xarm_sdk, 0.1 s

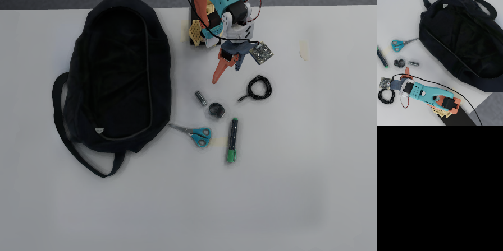R 145 75 71, 29 17 -94, -65 76 -7, 77. Camera 380 -24 532, -17 -5 -98, -2 100 -4
arm.set_servo_cartesian([145.0, 74.8, 71.2, -176.0, 19.4, -138.0])
arm.set_gripper_position(567)

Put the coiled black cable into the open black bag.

arm.set_servo_cartesian([161.6, 111.8, 70.1, -175.4, 13.6, -124.8])
arm.set_gripper_position(361)
